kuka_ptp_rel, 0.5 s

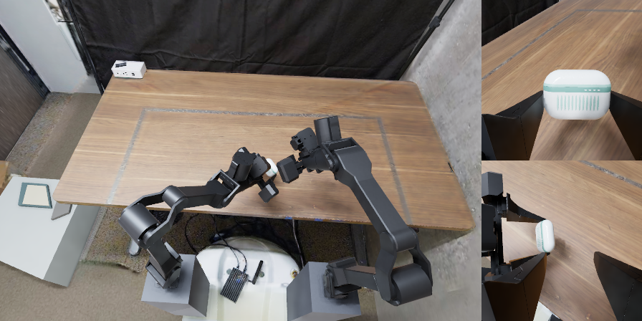R joints 18 74 68 -47 -11 -13, 314 -116 210, 51 37 -78, 57 -82 -2, 45. L joints -39 93 41 25 4 16, 338 -41 110, 65 -62 -45, -75 -63 -22, 56. Camera -155 21 898, 55 3 -83, 6 -100 0

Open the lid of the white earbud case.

R: PTP_REL {A1 4.48, A2 5.80, A3 12.57, A4 -10.40, A5 -3.35, A6 -3.66}
R: GRIP(45.4)
L: PTP_REL {A1 2.07, A2 -6.83, A3 -7.71, A4 15.46, A5 3.23, A6 8.24}
L: GRIP(45.4)
